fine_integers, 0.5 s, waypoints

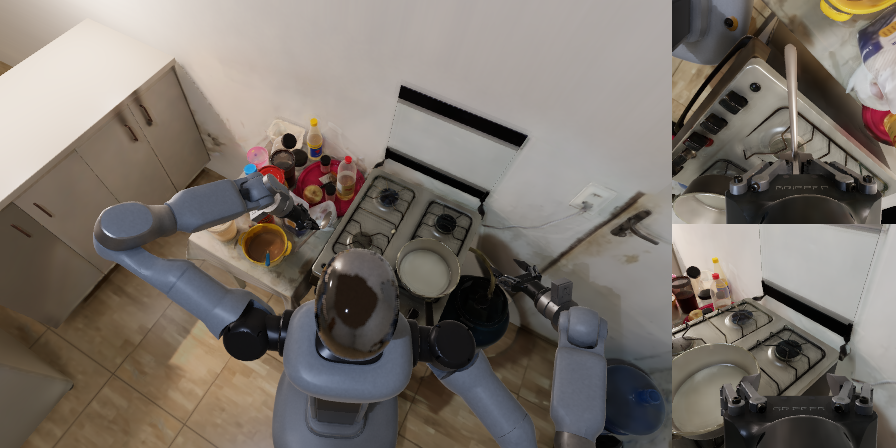R 299 -457 393, 76 31 -57, 37 -93 0, 78. L 405 118 325, 11 -51 -85, 94 32 -7, 8. Camera -184 29 1475, 47 2 -88, 8 -100 2
29911,-45709,39270,-25865,-4969,-13575,7805,40471,11784,32511,15452,22024,-5163,777

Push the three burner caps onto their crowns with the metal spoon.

29909,-45722,39262,-25862,-4982,-13573,7908,45334,27779,17681,18963,26926,1188,0
